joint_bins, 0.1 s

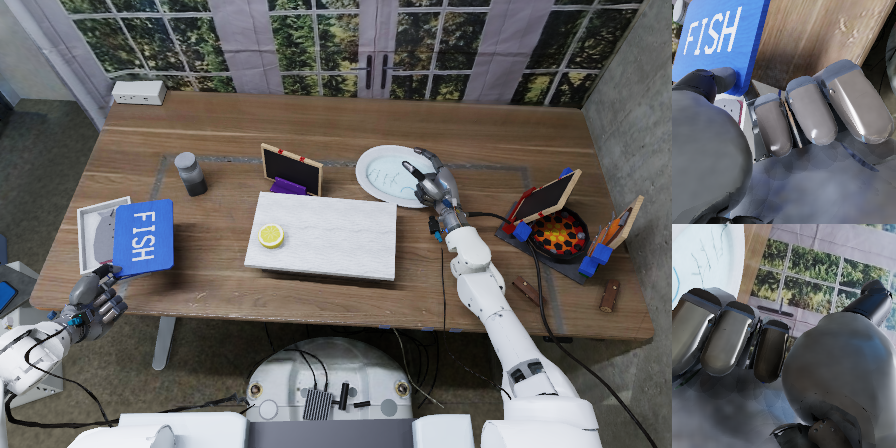R joints -47 -29 -22 -72 35 17 3, 664 -199 136, 49 86 9, -76 38 53, 95, tips -71 -105 234, -75 -221 233, -25 -143 134, -4 -144 128, 9 -151 122. L joints 96 25 -48 -127 -104 56 47, 380 438 145, 82 -56 -13, -11 7 -99, 4, tips -74 152 217, -73 163 217, -40 140 131, -21 144 128, -4 149 121. Camera -2 -2 986, 50 -2 -86, -1 -100 1

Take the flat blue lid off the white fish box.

128 128 128 128 128 128 128 255 128 128 128 128 128 128 128 128 128 128 128 128 128 128 128 130 122 137 121 138 121 128 0 128 128 128 128 128 128 128 128 128 128 128 128 128 128 128
